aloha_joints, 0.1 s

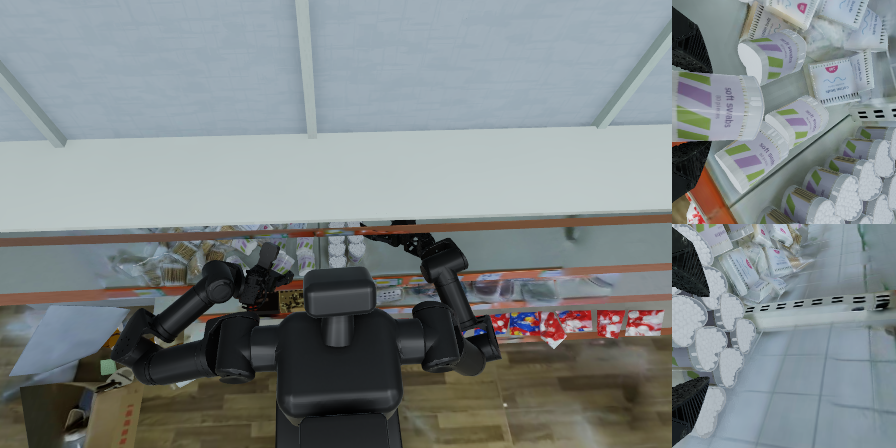R joints 0 -33 1 -124 -32 40 27, 505 -129 125, 66 69 -30, 70 -71 -7, 73. L joints 2 65 -7 -147 101 57 51, 344 177 66, 56 -25 -79, -46 -89 -5, 58. Camera -191 16 1289, 50 -3 -87, -5 -100 0
[0.037, 1.142, -0.120, -2.561, 1.765, 0.999, 0.896, 0.61, -0.002, -0.574, 0.020, -2.163, -0.557, 0.698, 0.480, 0.78]

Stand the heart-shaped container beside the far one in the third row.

[0.235, 1.005, -0.078, -2.708, 1.437, 0.884, 0.905, 0.45, 0.076, -0.542, 0.030, -2.327, -0.571, 0.788, 0.372, 0.79]
